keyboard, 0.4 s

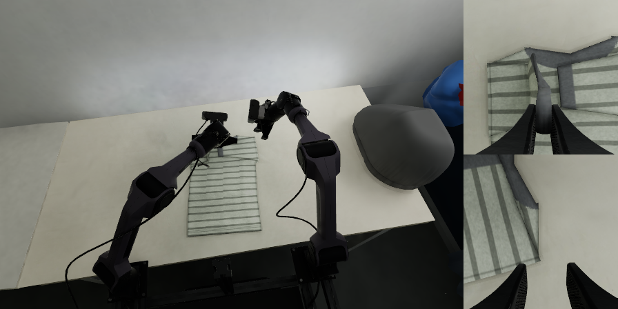R 90 864 650, -41 88 23, 14 -19 97, 32. L -84 846 563, -14 88 45, 99 16 0, 11. Camera 968, -1 86 51, 100 2 0

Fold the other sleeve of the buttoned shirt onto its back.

R> d18 r3 w13 i3 q7 j1 L> d16 f25 w3 e1 j2 x11
